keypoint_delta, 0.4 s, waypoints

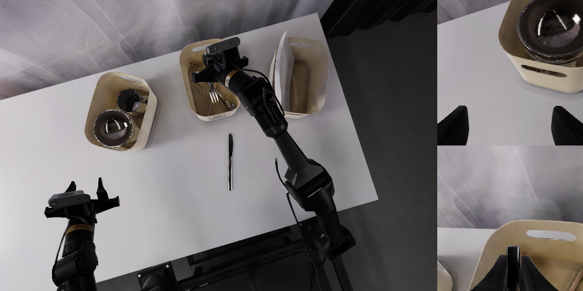R -29 674 293, -51 58 63, 86 30 42, 9. L -354 667 -59, -28 67 69, 95 27 12, 60. Camera 918, 0 100 7, 100 0 0

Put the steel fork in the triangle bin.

R475592506497524467477513468 L500500500505501500496498500
